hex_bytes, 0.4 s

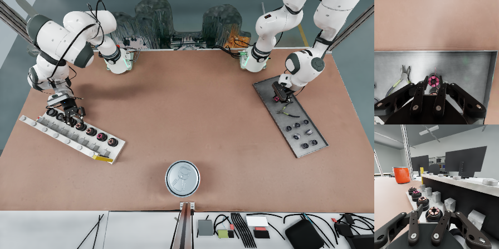R -720 863 313, 44 22 -87, -89 0 -45, 62. L 614 916 511, -1 100 2, -33 -2 94, 36. Camera 943, -2 94 33, 100 2 0

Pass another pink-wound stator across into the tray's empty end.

7F47F98068037FC7FE4F67FF80983A800800800FFF
